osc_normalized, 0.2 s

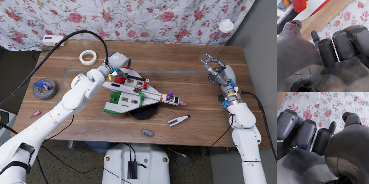R 594 -302 334, 44 89 12, -87 40 28, 20, tips -37 -152 231, -34 -179 232, -13 -144 135, 8 -147 132, 28 -154 129. L 613 64 234, 27 -9 -96, 94 -19 28, 28, tips -60 147 225, -59 183 225, -25 147 126, -5 154 128, 13 161 121. Camera 149 4 947, 43 0 -90, 2 -100 1

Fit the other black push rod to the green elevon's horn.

[0.000, 0.000, 0.000, 0.000, 0.000, 0.000, 0.51, 0.000, 0.000, 0.000, 0.000, 0.000, 0.000, 0.000, 0.000, 0.000, 0.000, 0.000, 0.000, 0.000, 0.000, 0.000, -0.014, 0.094, 0.037, 0.050, -0.120, -0.044, 0.36, 0.000, 0.000, 0.000, 0.000, 0.000, 0.000, 0.000, 0.000, 0.000, 0.000, 0.000, 0.000, 0.000, 0.000, 0.000]
